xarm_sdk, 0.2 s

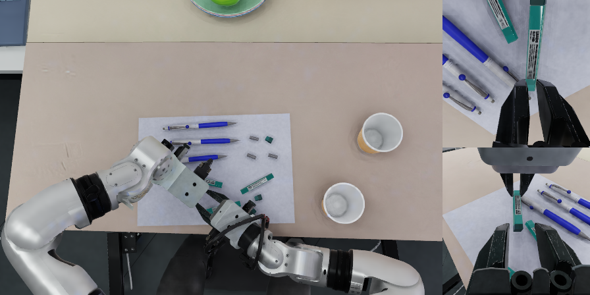R 214 48 56, 57 76 -31, 80 -60 0, 23. L 262 119 40, 0 2 -100, -81 59 1, 9. Camera 164 -25 864, 18 5 -98, 3 -100 -5
right.set_servo_cartesian([213.7, 48.2, 55.7, -180.0, -72.1, 53.3])
right.set_gripper_position(237)
left.set_servo_cartesian([262.5, 118.9, 39.9, 179.5, 0.7, -126.2])
left.set_gripper_position(92)

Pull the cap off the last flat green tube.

right.set_servo_cartesian([215.7, 55.4, 43.6, -179.1, -71.7, 52.4])
right.set_gripper_position(245)
left.set_gripper_position(0)
